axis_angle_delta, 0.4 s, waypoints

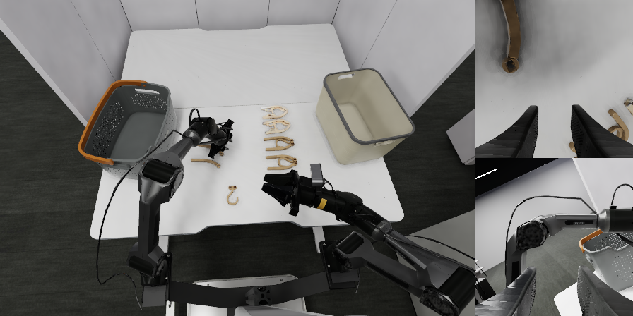R 151 -53 355, 32 94 12, 85 -23 -47, 34. L 447 49 82, 22 -34 -91, 75 -54 38, 28. Camera -117 46 993, 48 -3 -88, -6 -100 0

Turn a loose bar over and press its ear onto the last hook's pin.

right position: 0.0 0.0 0.0; rotation: -0.13 0.14 -0.98 0.1; gripper: 3.3
left position: 3.3 8.3 -2.3; rotation: 0.26 0.49 0.83 23.0; gripper: 2.8
